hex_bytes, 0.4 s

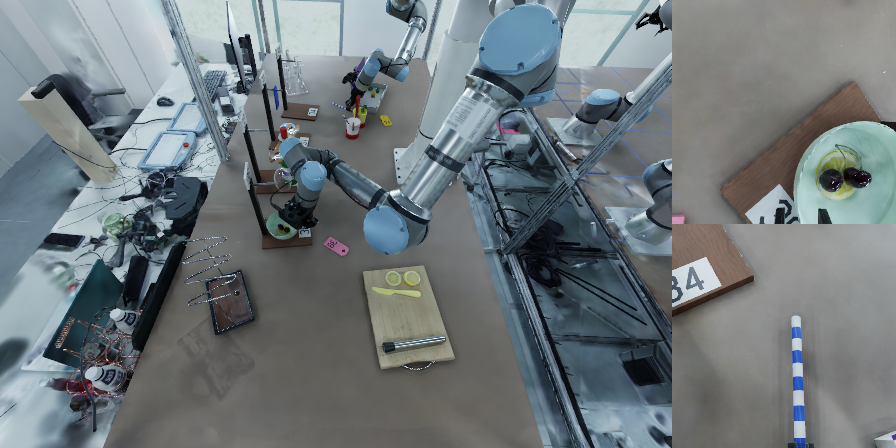R 93 953 1545, -34 91 25, 61 0 79, 7. L -125 884 649, -24 96 12, -82 -27 50, 25. Camera 996, 2 80 59, 100 -2 0

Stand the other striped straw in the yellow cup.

9C47FA43F800800800FFF800800800800800800B3B
